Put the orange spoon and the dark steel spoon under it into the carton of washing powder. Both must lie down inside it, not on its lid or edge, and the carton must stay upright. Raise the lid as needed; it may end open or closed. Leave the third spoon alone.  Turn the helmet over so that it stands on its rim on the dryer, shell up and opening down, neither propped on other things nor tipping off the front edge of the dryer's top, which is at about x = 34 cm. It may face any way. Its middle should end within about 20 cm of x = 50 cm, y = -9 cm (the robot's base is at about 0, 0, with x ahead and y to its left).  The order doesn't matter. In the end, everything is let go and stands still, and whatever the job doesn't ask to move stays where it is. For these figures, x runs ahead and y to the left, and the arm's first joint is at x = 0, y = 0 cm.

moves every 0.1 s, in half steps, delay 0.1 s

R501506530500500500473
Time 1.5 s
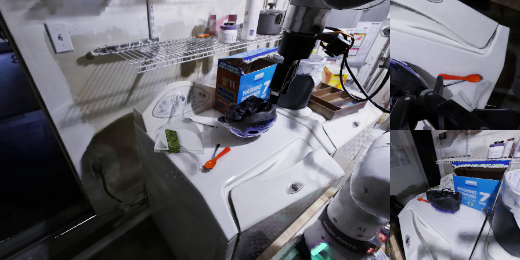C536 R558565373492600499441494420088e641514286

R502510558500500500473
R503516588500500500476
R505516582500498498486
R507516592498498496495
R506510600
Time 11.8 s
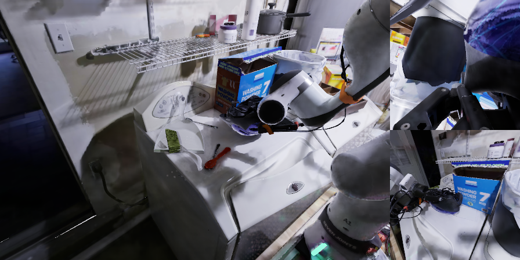C536 R589600446539536585409531528029e603497315

R535432459467520519490
R531444461465520523490
R525456461465520525490
R517466463465520527490
R509474464467520529490
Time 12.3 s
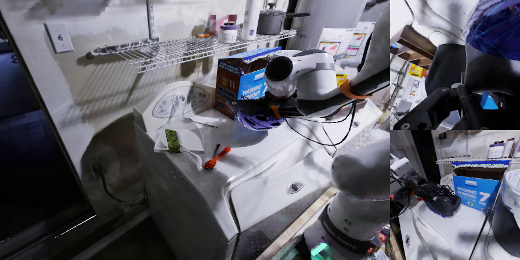C536 R598595439546560565411527537029e609498303

R509478464467522529490
R505482464467524529490
R501486464467524531490
R497490464467524533490
R493494464467524533490
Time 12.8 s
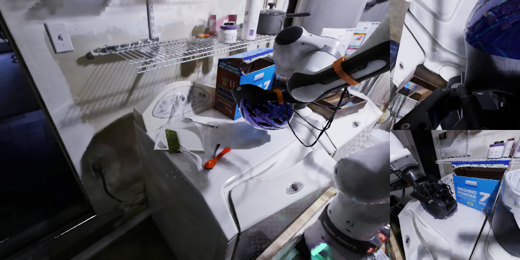C536 R601596434542579544414521546029e613499303

R487498466467526535490
R483500465467526535490
R477500467469526537490
R475500467469526537490
R471500465469526539490
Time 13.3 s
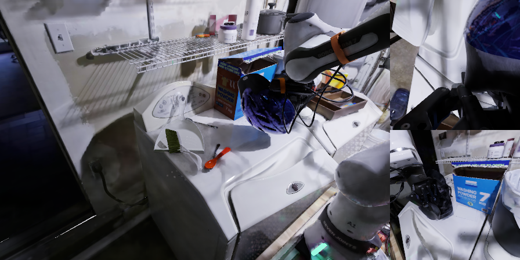C536 R603600427529594516421514560029e616498307

R467500465471526539490
R463500465471526541490
R461498465471526541490
R459498467472528543490
R457496468472528543490
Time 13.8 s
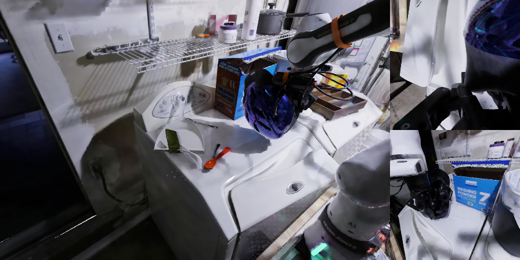C536 R601605420508599494433510574029e617497313

R453494468474528543490
R449492468474528543490
R447492470476528545490
R445490472478528545490
R443488476478528545490
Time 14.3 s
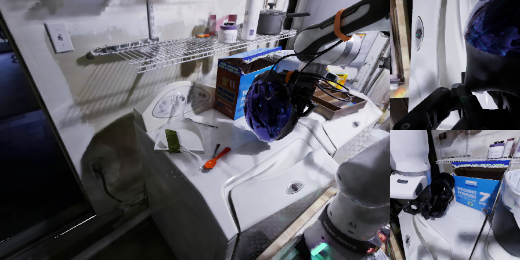C536 R598609415486597480448510585029e617497318

R441486478480530547490
R439486480480530547490
R439486480482530547490
R437486482484530549490
R435486482484530549490
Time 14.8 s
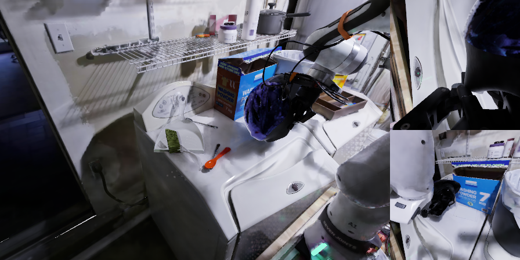C536 R592612411456586474469513594029e618497323

R432486486486532552490
R432484490488532552490
R432482494488532552490
R432480496490532552490
R434478502492532552490
